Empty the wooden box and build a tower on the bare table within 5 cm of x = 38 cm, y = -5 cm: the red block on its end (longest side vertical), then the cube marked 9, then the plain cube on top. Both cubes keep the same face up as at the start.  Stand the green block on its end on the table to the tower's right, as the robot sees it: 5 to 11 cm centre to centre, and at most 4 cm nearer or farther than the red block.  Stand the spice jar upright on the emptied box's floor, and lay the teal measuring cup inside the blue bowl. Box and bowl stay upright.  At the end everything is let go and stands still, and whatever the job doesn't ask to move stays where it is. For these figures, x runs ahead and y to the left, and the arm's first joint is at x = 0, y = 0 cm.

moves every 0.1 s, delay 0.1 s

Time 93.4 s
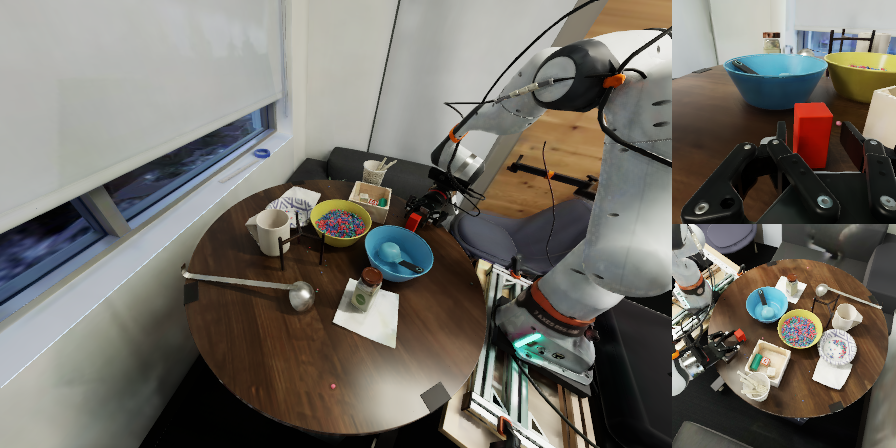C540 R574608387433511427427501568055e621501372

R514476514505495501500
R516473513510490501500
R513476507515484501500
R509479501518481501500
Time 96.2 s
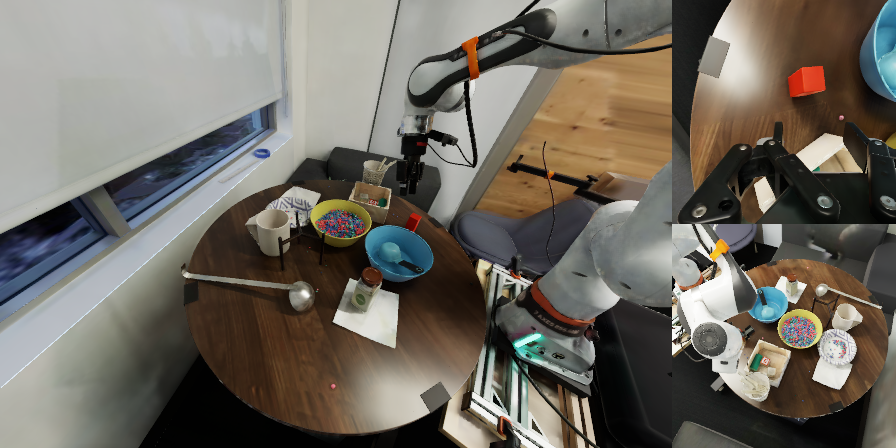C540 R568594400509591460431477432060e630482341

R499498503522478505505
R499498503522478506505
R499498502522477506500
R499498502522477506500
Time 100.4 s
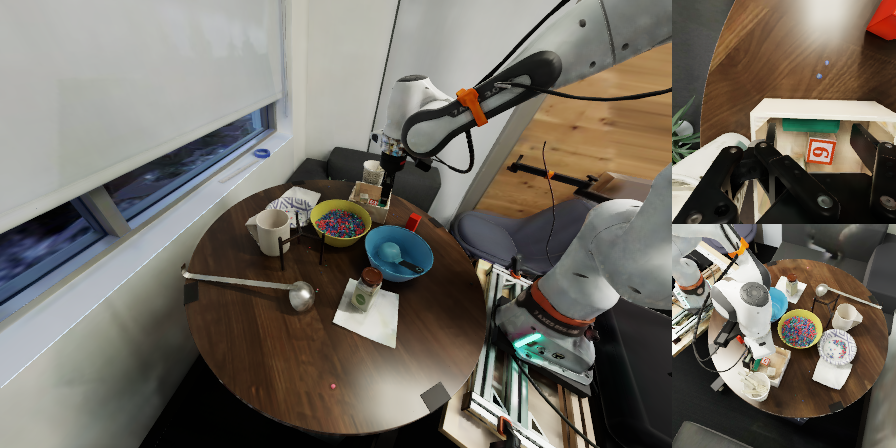C540 R554607411511599508474511404072e627482338

R498511501
R498510501
R498509501
R498508501
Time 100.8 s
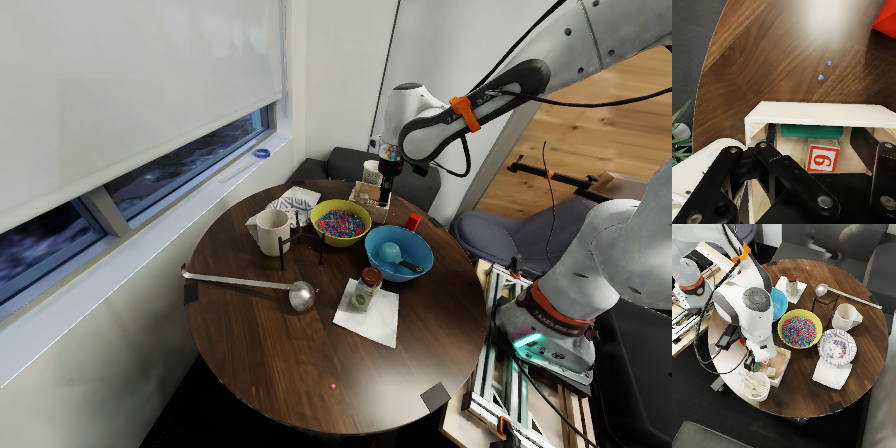C540 R553610411511599508474510404072e625483339

R499508501
R499508500
R500509500
R500508500501503500500
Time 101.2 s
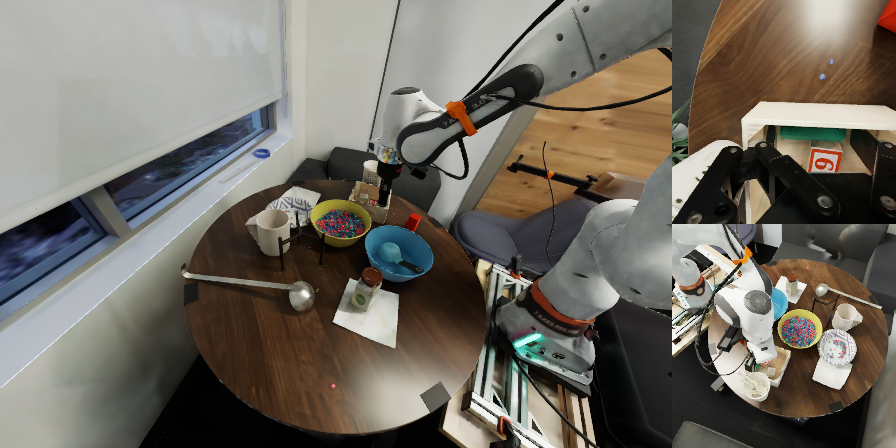C540 R553612411511599508474511404072e624484340

R500506500501503500500
R501503499
R501501499
hold
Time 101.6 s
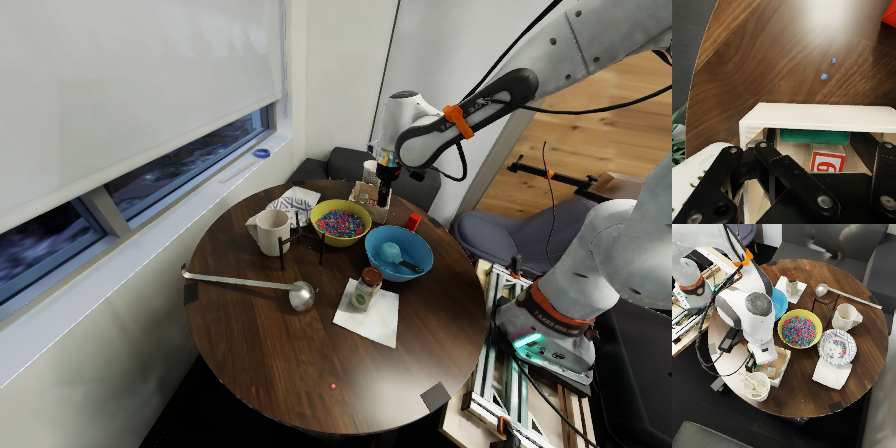C540 R553614411512599508474511404072e623484341

hold
hold
hold
hold
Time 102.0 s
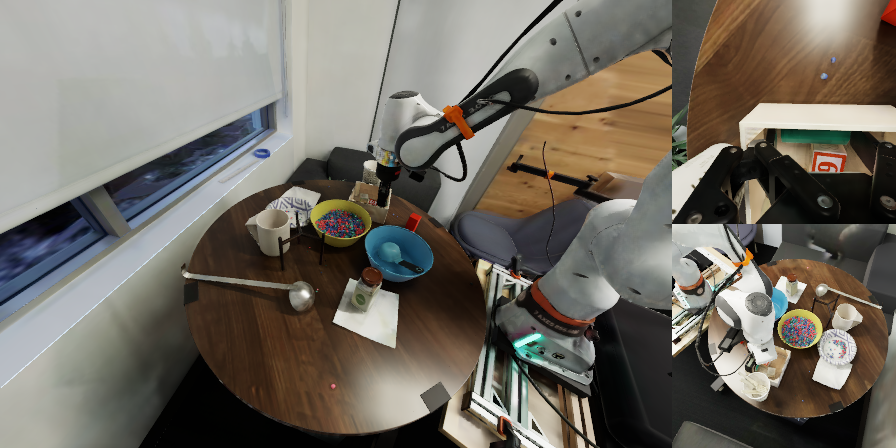C540 R553614411512599508472511405072e623484341

hold
hold
hold
hold
R500499499500500500460
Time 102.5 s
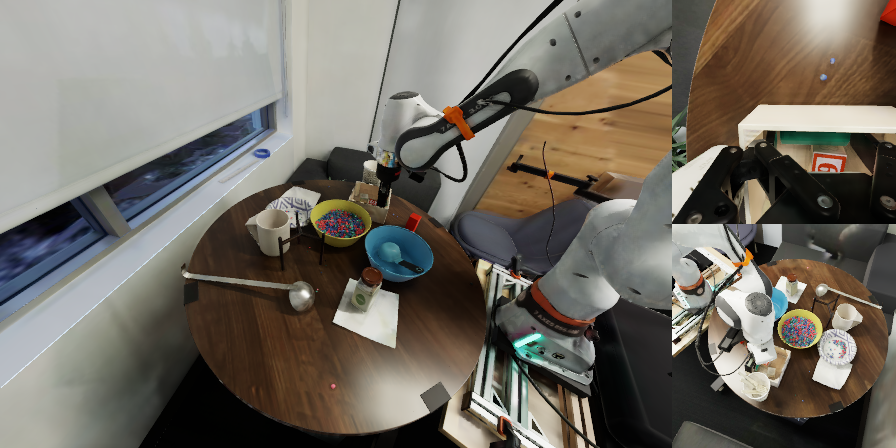C540 R553614411512599508472511405072e623484341

R500499499500500500460
R500499499500500500460
R500499500500500500460
R501499500500500500460
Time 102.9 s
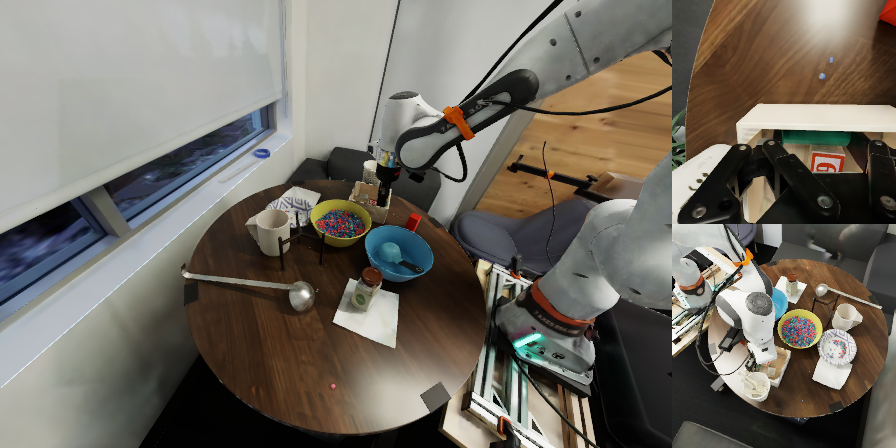C540 R553614411512599509472512405061e623484341

R501499500500500500460
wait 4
R502487498
R503475497
R501458497
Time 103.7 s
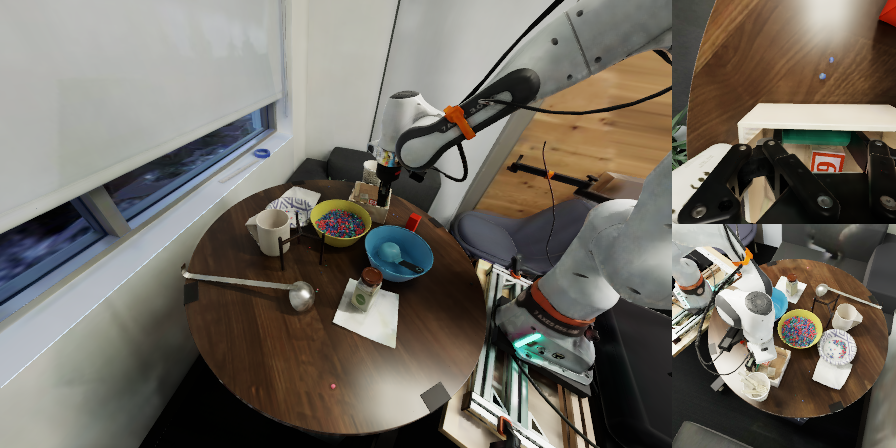C540 R553613411511599509472512405061e624484340

R499444496
R498433498
R497428500
R499426502498497499490
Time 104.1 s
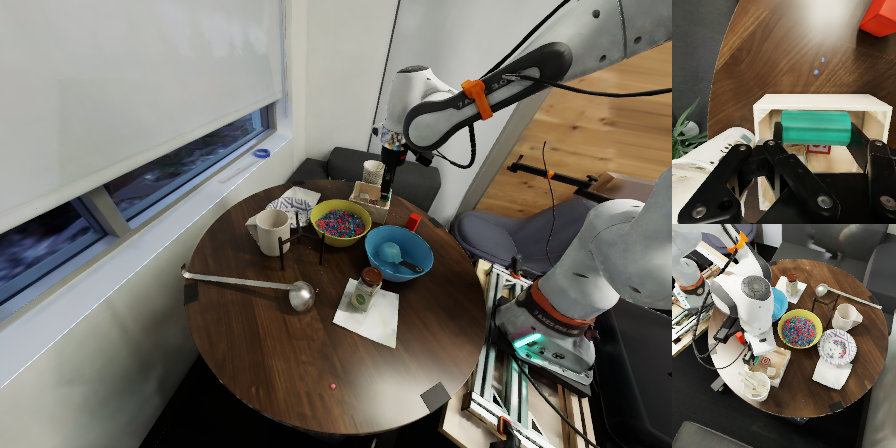C540 R553595411511599510471513405061e631481335

R500426502498493499490
R515447502498489499490
R528467502497487499490
R534485501497487499490
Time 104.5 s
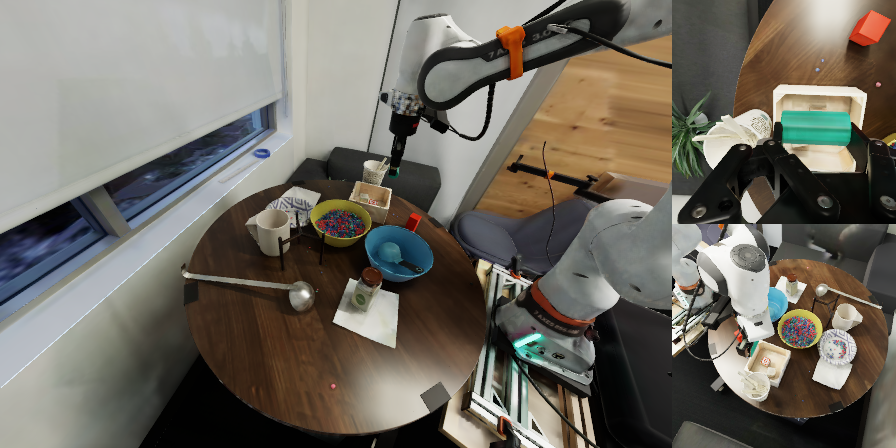C540 R554578411510599511476513404061e638479331

R538507501497487498490
R537522499498487498490
R536533499498486499490
R523527499499489501490
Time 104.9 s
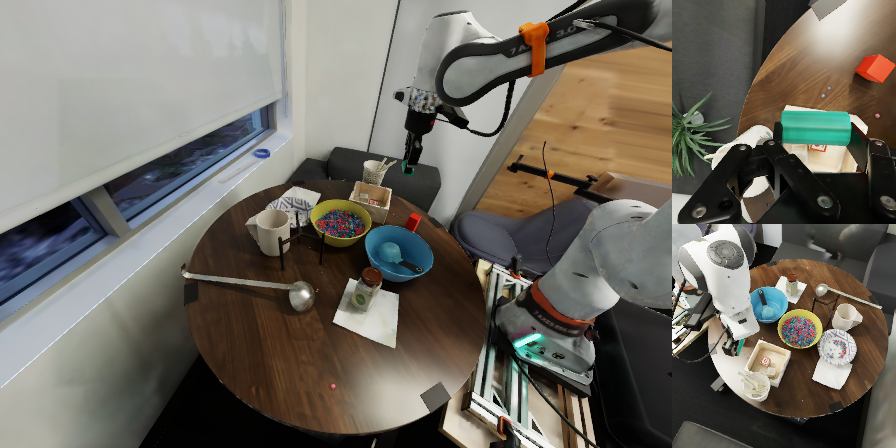C540 R567579412511599511488512401061e645479327

R520530500499489501490
R518532500499488502490
R520537501499487501490
R516529501499490501490
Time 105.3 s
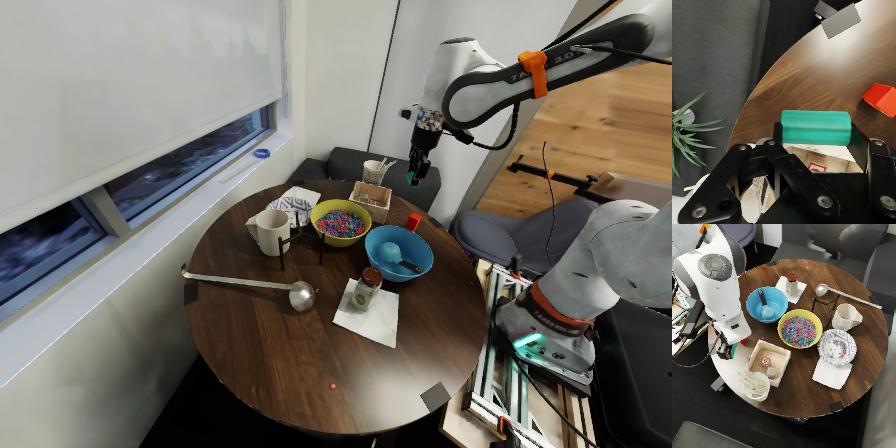C540 R573587412510599511496512401061e647479327

R514531502500490501490
R511534503500489502490
R511539503500488501490
R510542504499489501490
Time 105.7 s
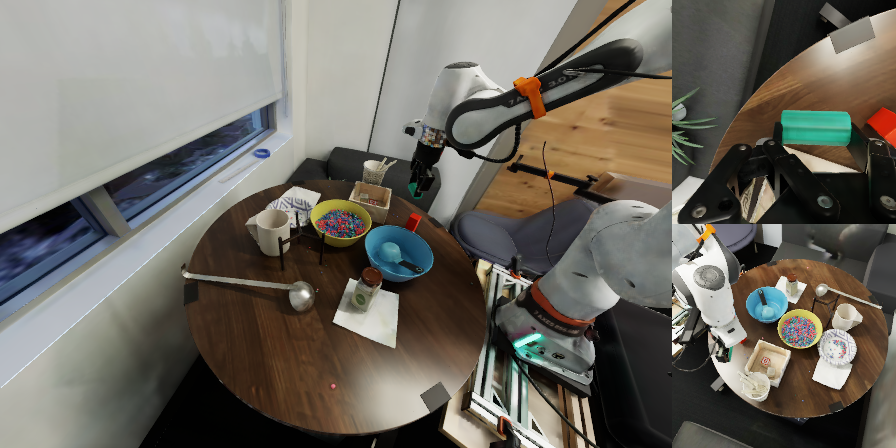C540 R578597412508599512504512401061e647479327

R507541505499491500490
R503534507499493500490
R500528508500495500490
R499524509500496500490
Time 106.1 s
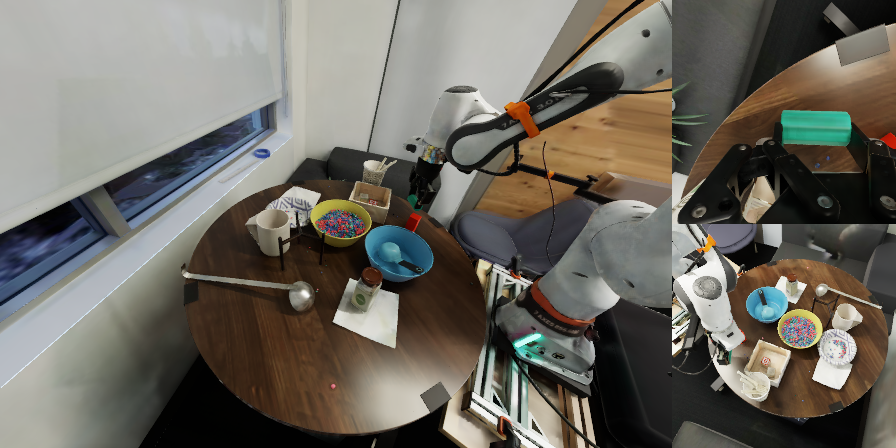C540 R580608411507599512511511401061e645479330

R499517509500497500490
R499515509
R499514509
R499511509
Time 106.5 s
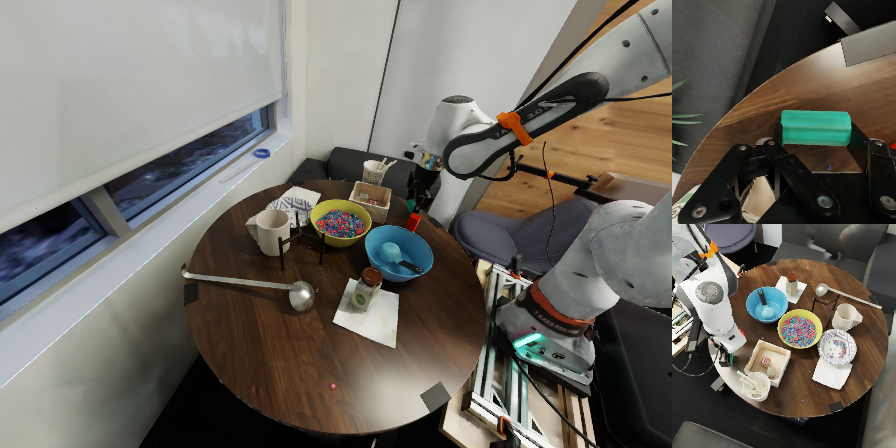C540 R580612411506599512513511401061e642479332

R499509509
R500506509
R500505509
R500504509
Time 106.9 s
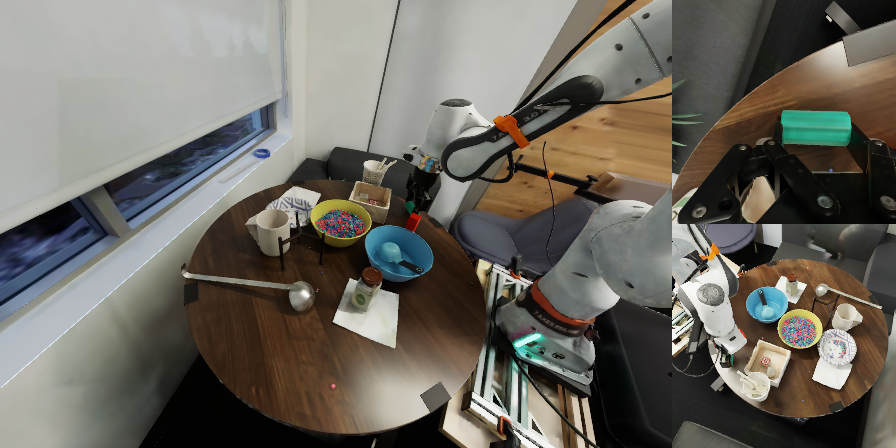C540 R580614411507599512513511401061e641479333

R499504509
R499504508
R498503506
R497501504
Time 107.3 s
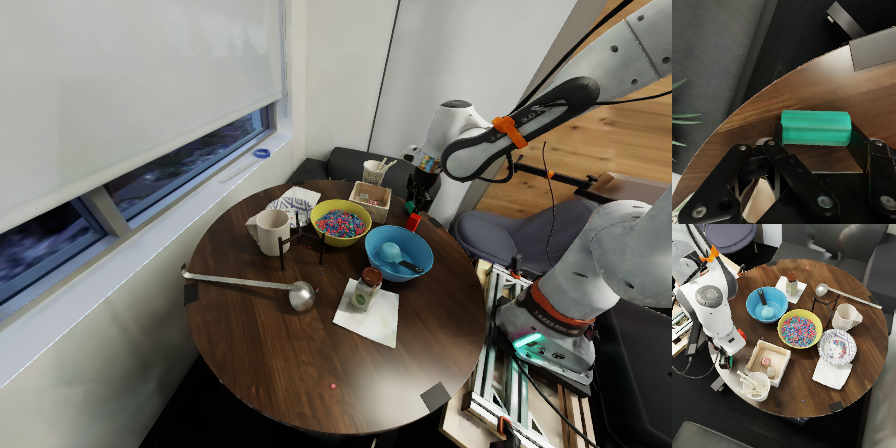C540 R581615412506599512514511402061e640480334

R496500502500500500523
R496499501500500500523
R498499499499500500523
R499499499499500500517
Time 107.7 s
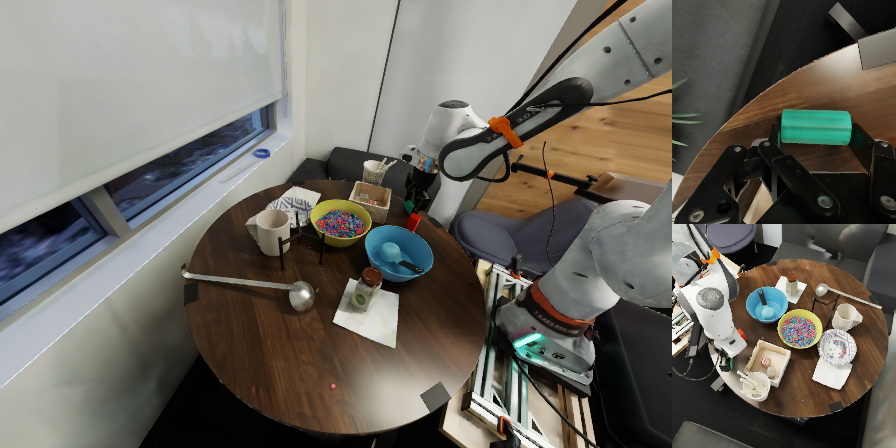C540 R580615413507599513515512402071e639480334

R500499498499501500508
R501500497
R501500497
R501500497
R501500497
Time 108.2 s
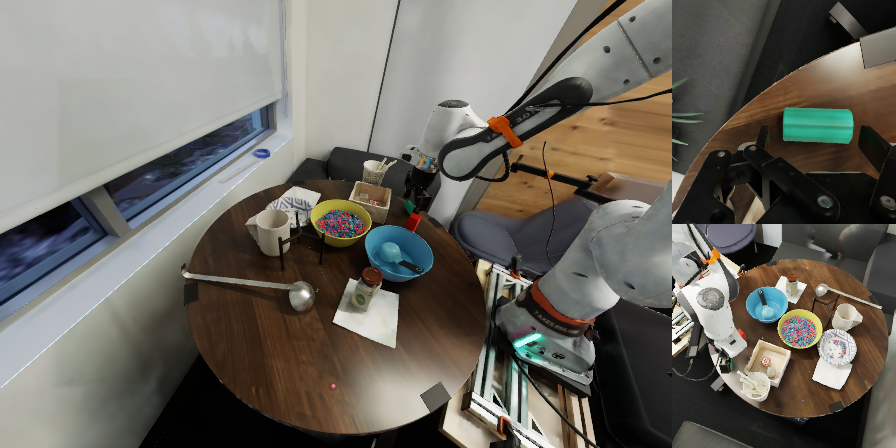C540 R580615414506599513515512402084e639480335

R501500497
R501500498
hold
R500499499502522502500
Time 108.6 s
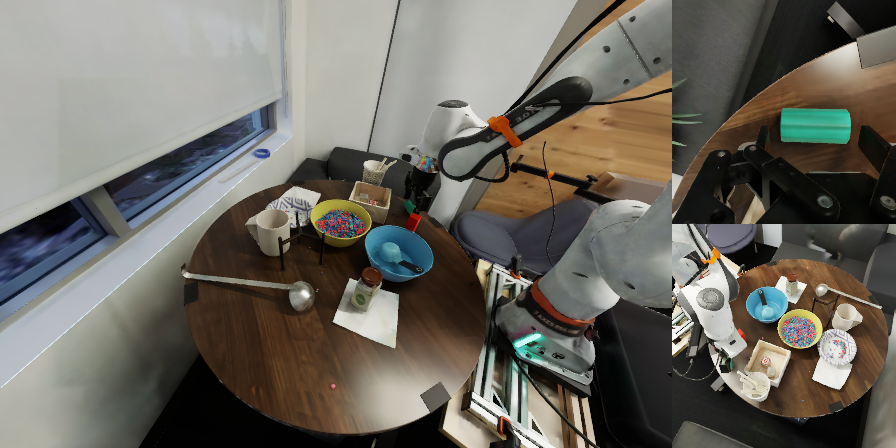C540 R580615413507599512514511402084e639480335

R500499499503543505500
R500499500504561507500
R500499500505569508500
R501499500505573508500
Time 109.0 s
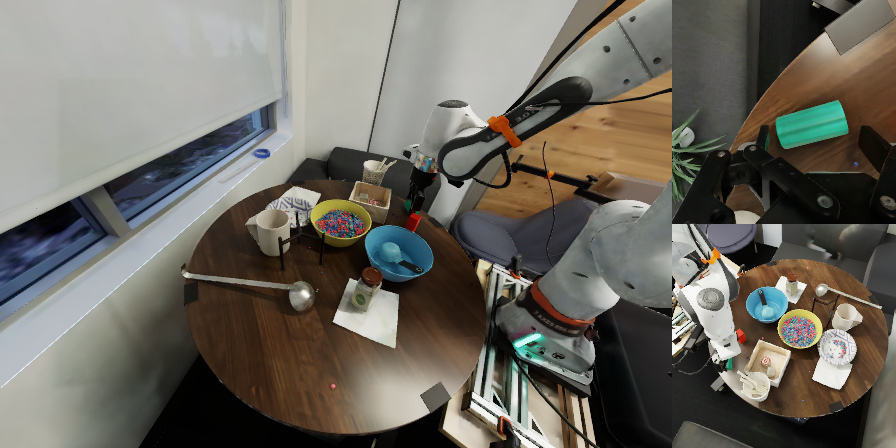C540 R580615413507599511473513404084e639480334

R501499500506574508500
R502499500506575508500
R502499501506575508500
R503500499509553510484
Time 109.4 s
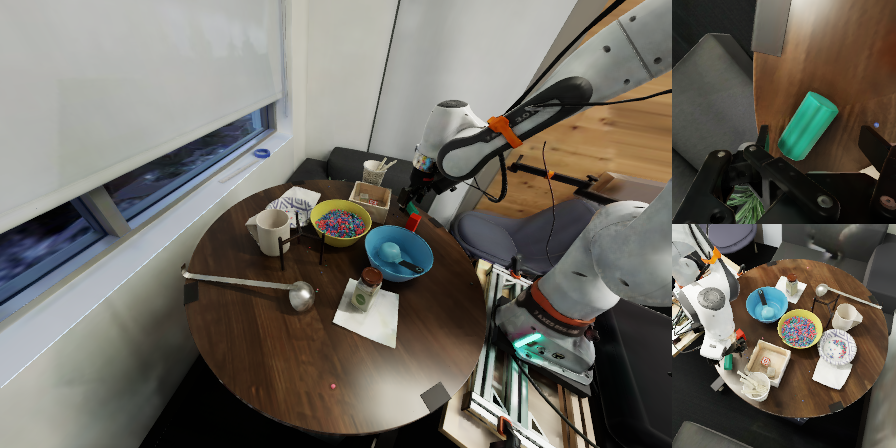C540 R579615413506599511410510458084e639480334

R504501497513531511484
R505502496514514509486
R508502491516505509480
R508500489517502510484
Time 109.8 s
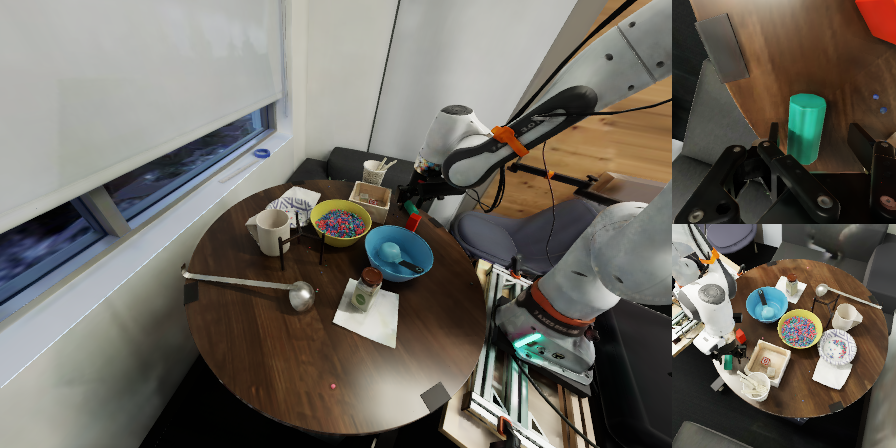C540 R579616414503598519402506483067e639480333

R507498488515500509486
R506497488510500507500
R504495490506500505500
R501494494504500503500
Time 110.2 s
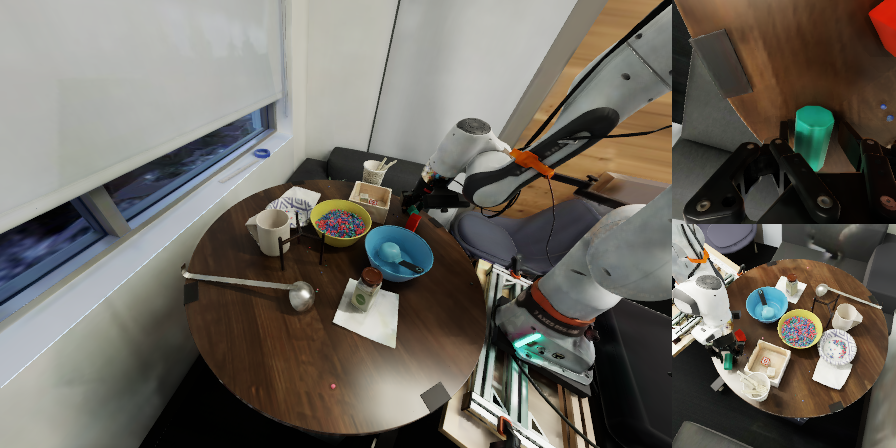C540 R581617412497595531401502484051e641479331

R500494495503499502500
R500496495503499502500
R501496495502499502500
R502497496
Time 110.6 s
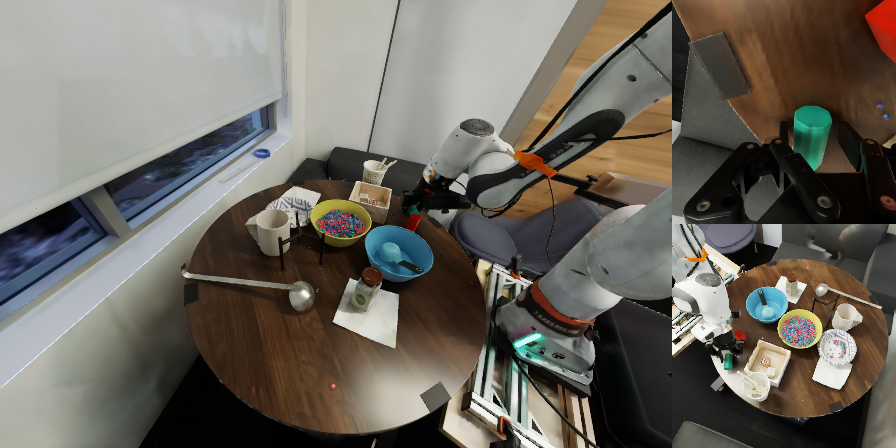C540 R580617412496595532401501484051e642479330

R502497497
R501498498
hold
hold
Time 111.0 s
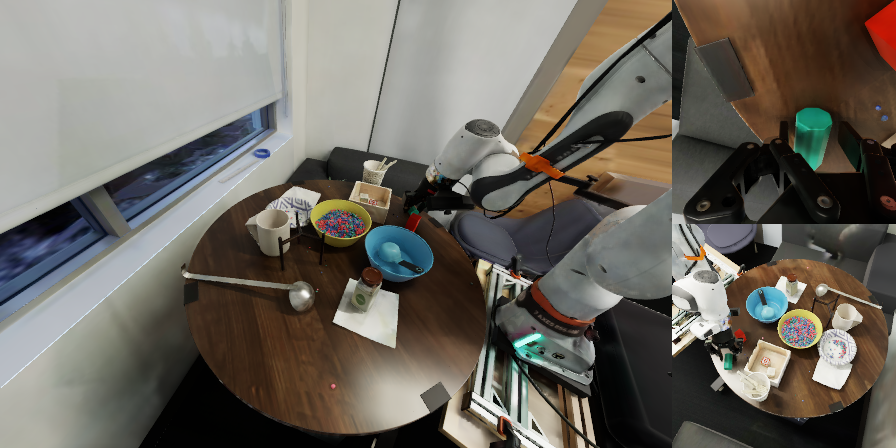C540 R581616411494594533401500484051e643479328

hold
hold
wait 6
R499501501500500500460
R499501501500500500460
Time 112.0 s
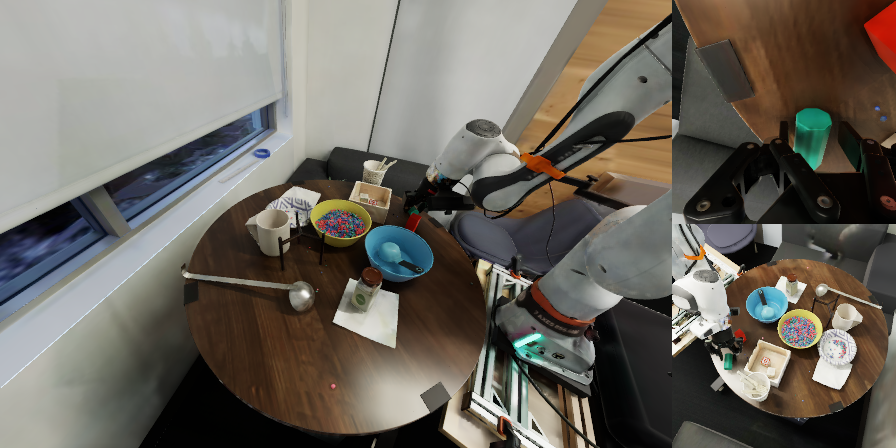C540 R581616410494594533401500484051e643479328

R499501501500500500460
R499501501500500500461
R499501501500500500470
R499501501500500500470
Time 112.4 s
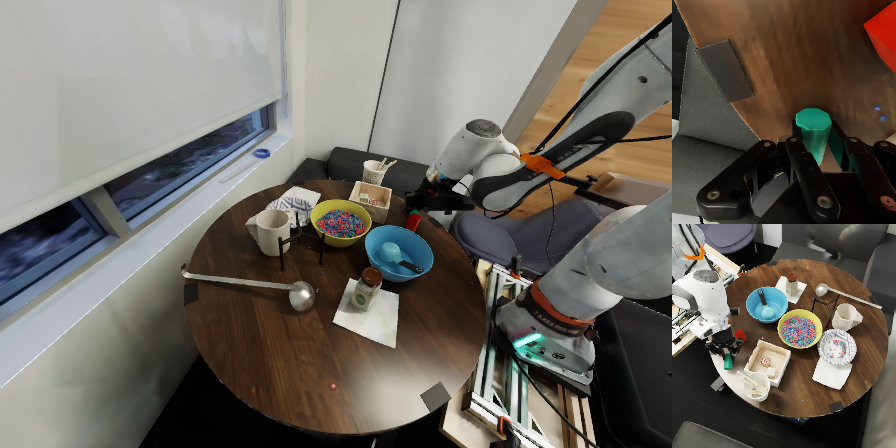C540 R581616410494594534401500484030e643479328

R499501501500500500470
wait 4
R500498500
R501494500
R501488498492502500490
R502481496485504501490
R503479493478504501490
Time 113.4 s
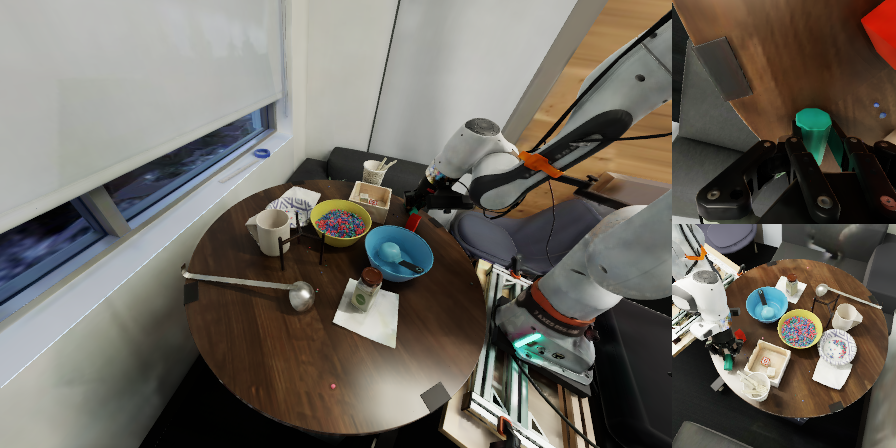C540 R581615411494595531401499486030e643479328

R502478489476504502490
R501479486474503503490
R500482484473504504490
R499483484472504505490
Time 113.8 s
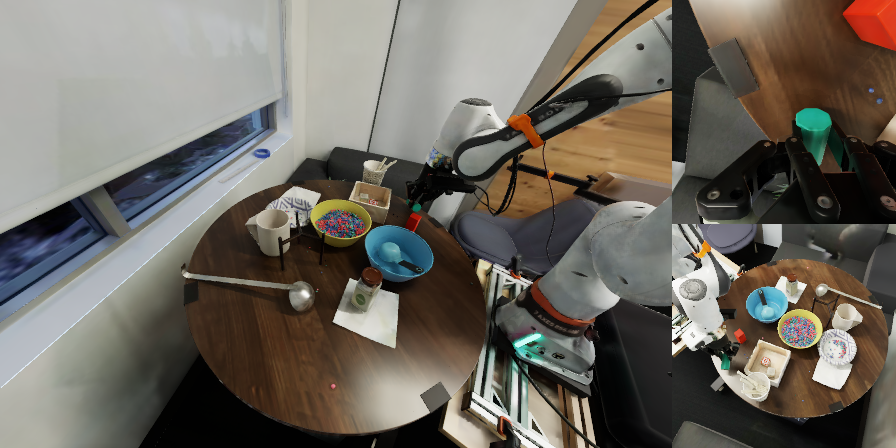C540 R583610411495600507400496495030e646479330

R497485484472504505490
R496487486472503505490
R494490487471503505490
R493491489471504505490
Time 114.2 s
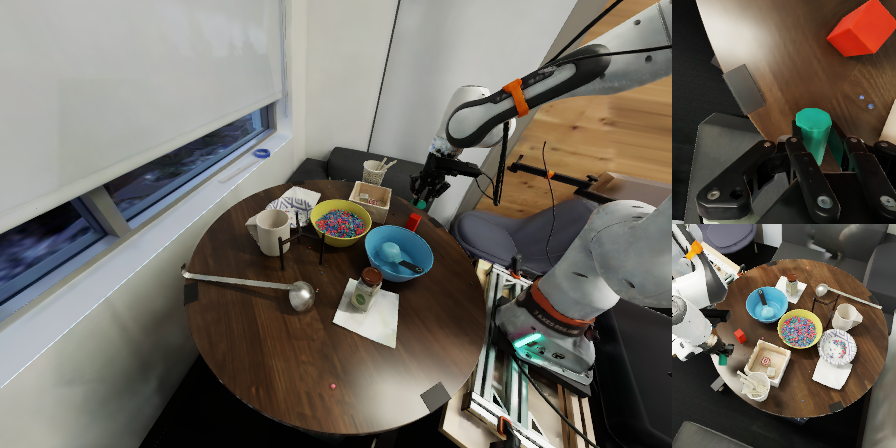C540 R585607408492599485400493503030e645479332

R492492490471504505490
R491492492472504506490
R490492492472504506490
R491492494472504507490
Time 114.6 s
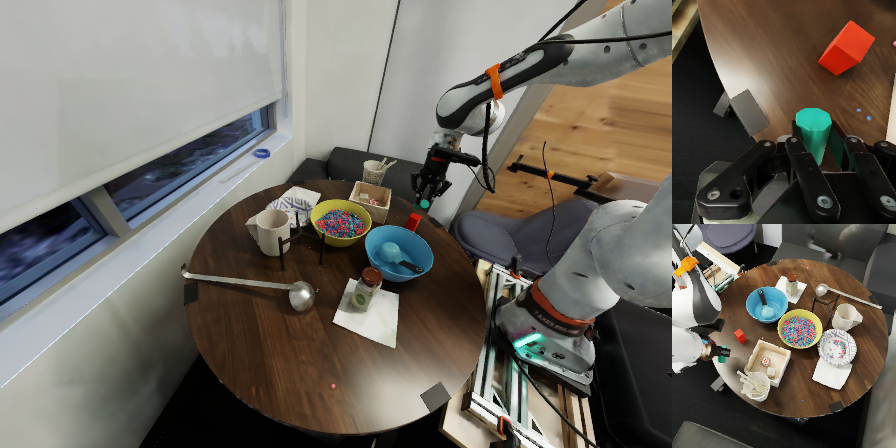C540 R586606406489591460401493511030e638481340

R491492495472505507490
R491493496472505507490
R491493496472505508490
R490494497472505508490
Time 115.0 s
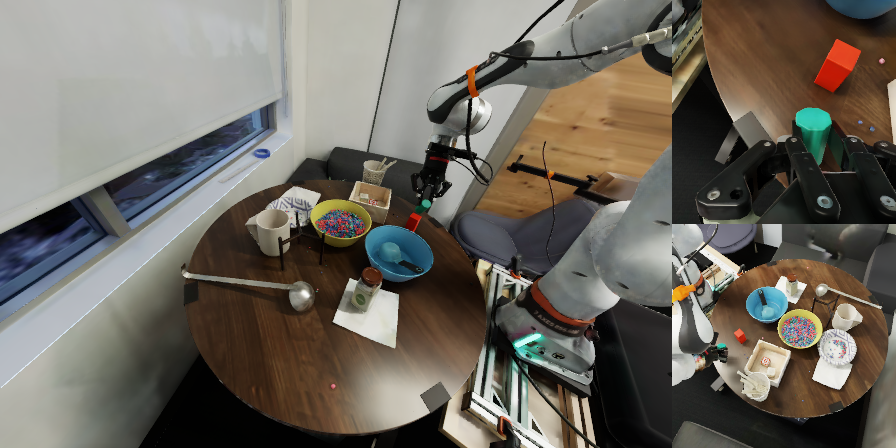C540 R587605404484577439402495520030e628486350

R490494498473506508490
R490494499473506508490
R489494500473506509490
R489494500473506509490
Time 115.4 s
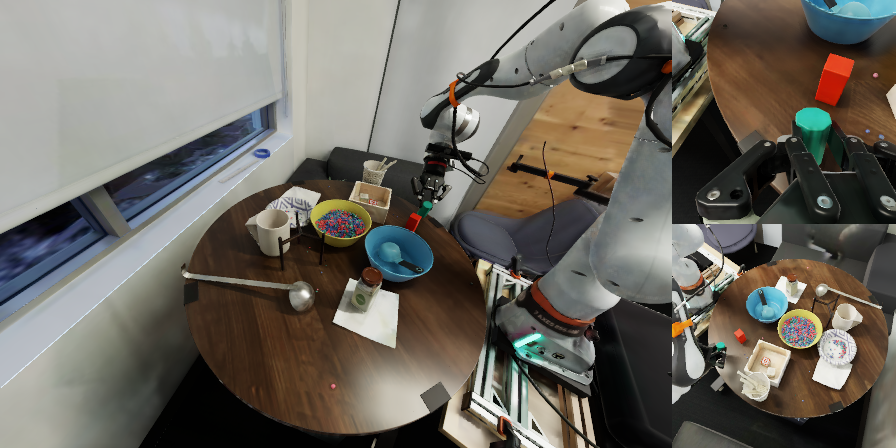C540 R588606402478559422404500528030e621494362

R488494501473507509490
R487493502481505509490
R486492503489503508490
R485489503495501508490
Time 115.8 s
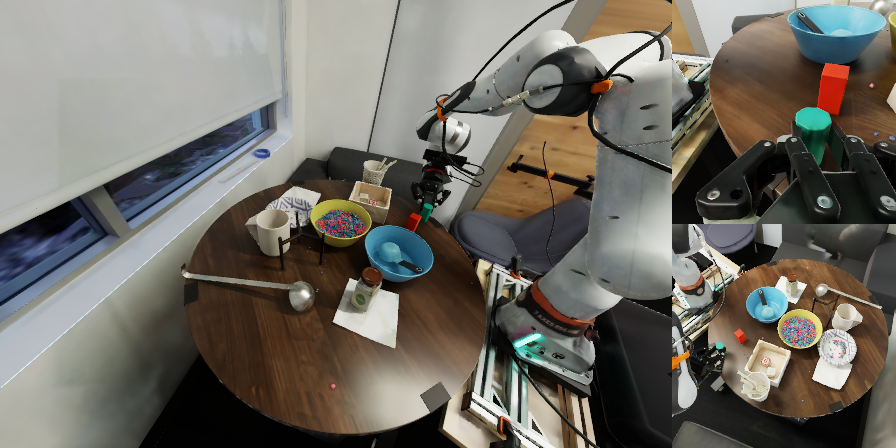C540 R589608402471538412406505533030e617503373

R485489503499501507490
R485489502500501507490
R486489501500501507490
R489490500499501506490
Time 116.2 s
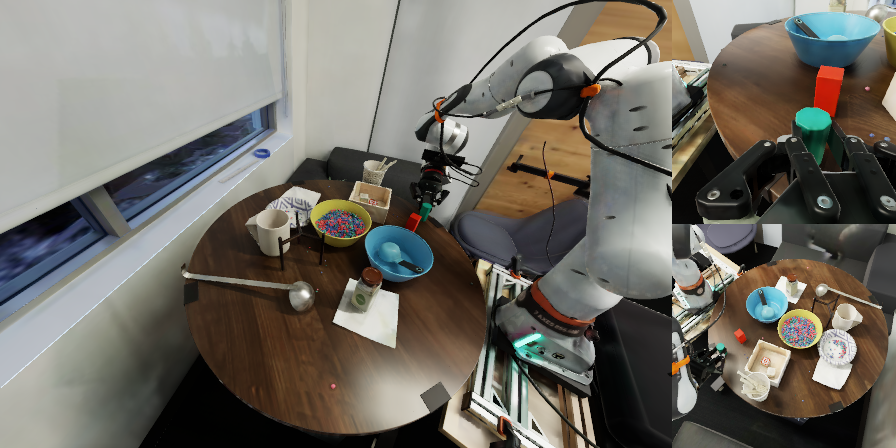C540 R587607402470536412406503534030e616505375

R493491499499501504490
R497494499
R499497499
R500498499
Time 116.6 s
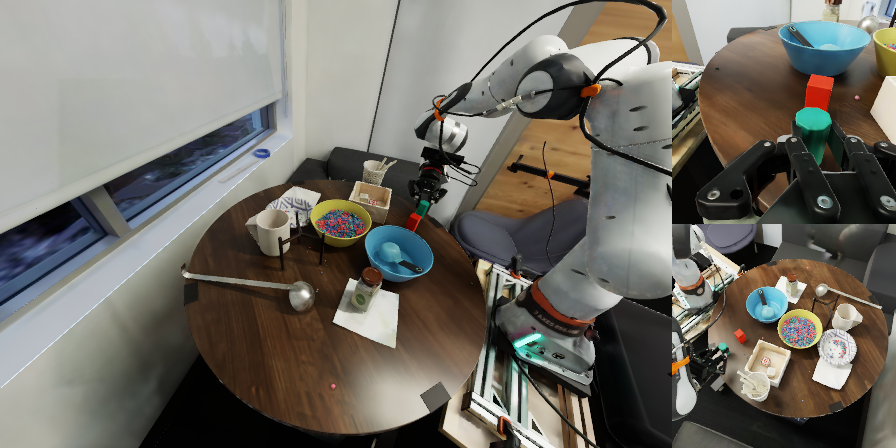C540 R585605402468534412406500534030e616505375

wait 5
R500501500
R499504500499500499490
R499506500
R498509500
R498509500
R498508500
R498508500
R498507500
R498507501
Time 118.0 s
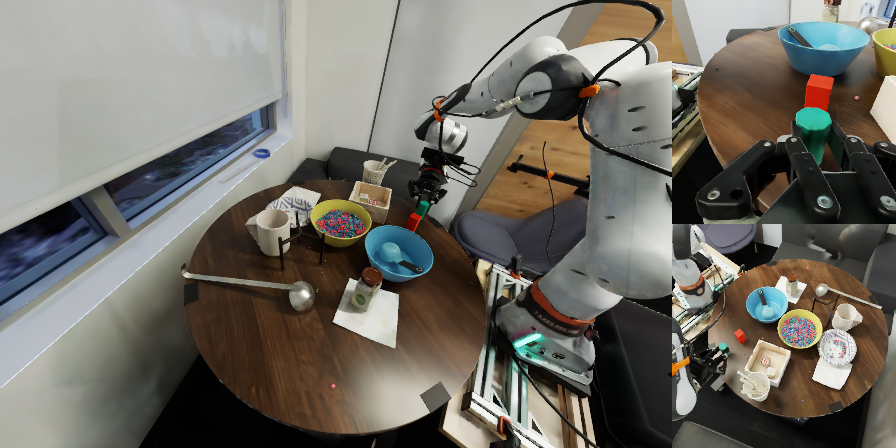C540 R585606402468533411406500534030e616506375

R498506501
R499506501
R499505501
R499503502499500500525
R500502503500500500525
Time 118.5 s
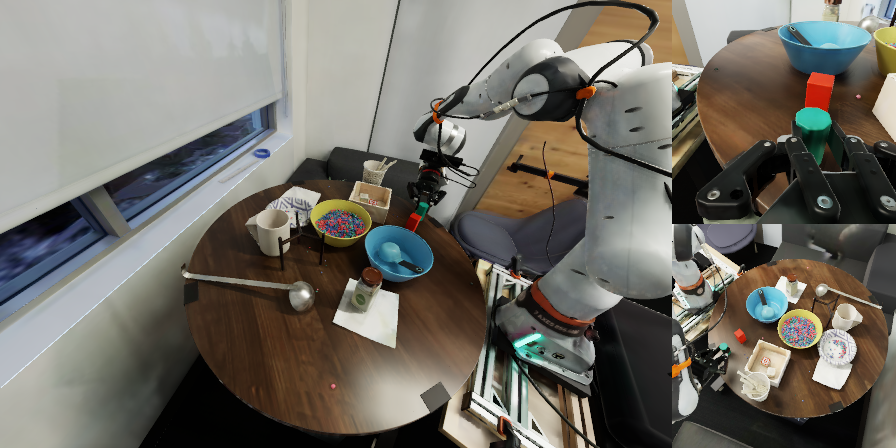C540 R585607402468533411406501534030e615507376

R500500503500500500526
R501499502500500500518
R500499500500500500509
hold
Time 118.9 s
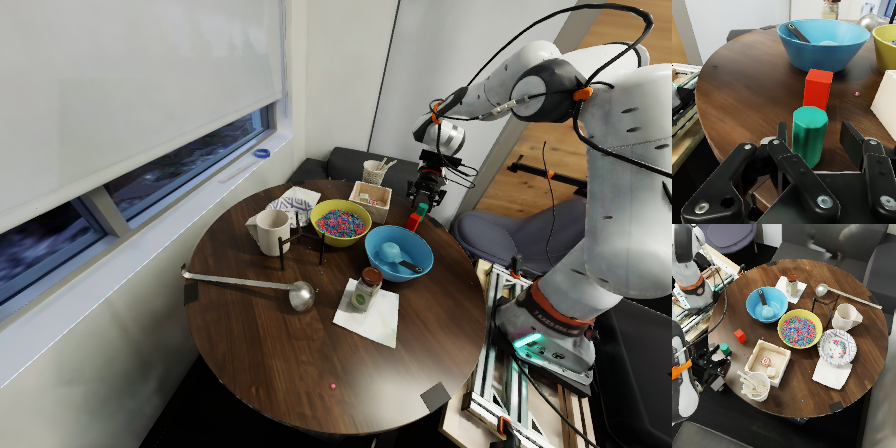C540 R585607403468533411406501534056e615507376

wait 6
R503489506
R506480512
R507468517503497501500
R508461519507493502500
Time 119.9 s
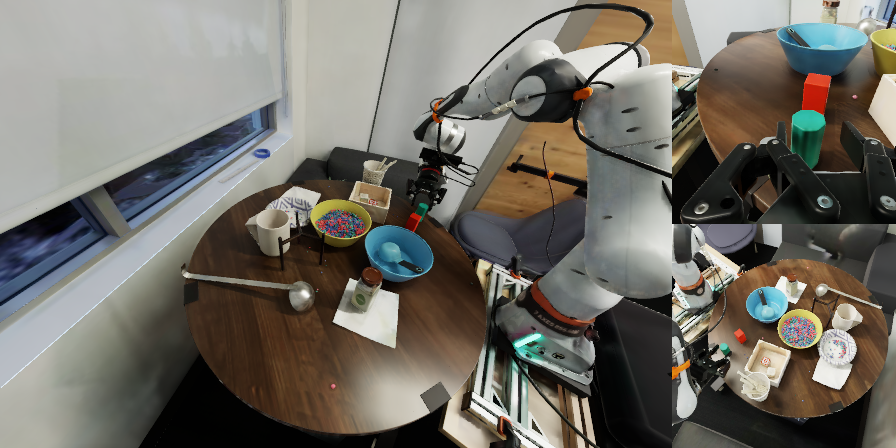C540 R585605404468532411406500534056e616507376

R505460513512487504500
R503461507516483505500
R499465501518480507500
R496468497519478507500
